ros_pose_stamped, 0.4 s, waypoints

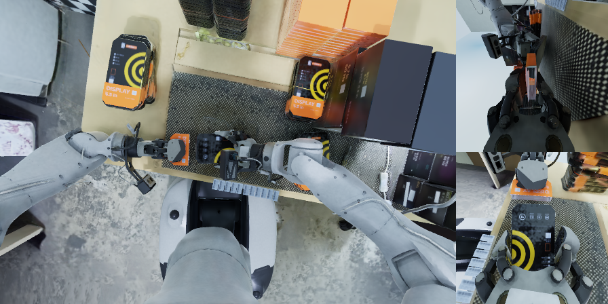R 292 0 54, 5 89 -45, 100 -3 7, 92. L 289 95 68, -3 -100 -7, -1 7 -100, 14. Camera 358 -30 717, -11 0 -99, 2 -100 0
right_pose: {position: {x: 0.2918, y: 0.0000, z: 0.0537}, orientation: {x: -0.596, y: -0.608, z: -0.396, w: 0.344}}
right_gripper: {position: 0.0918}
left_pose: {position: {x: 0.2889, y: 0.0949, z: 0.0680}, orientation: {x: -0.008, y: -0.730, z: 0.684, w: 0.015}}
left_gripper: {position: 0.0143}

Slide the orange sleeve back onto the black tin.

right_pose: {position: {x: 0.2916, y: -0.0002, z: 0.0532}, orientation: {x: -0.599, y: -0.606, z: -0.397, w: 0.341}}
right_gripper: {position: 0.0754}
left_pose: {position: {x: 0.2898, y: 0.0902, z: 0.0666}, orientation: {x: -0.005, y: -0.716, z: 0.698, w: 0.014}}
left_gripper: {position: 0.0103}
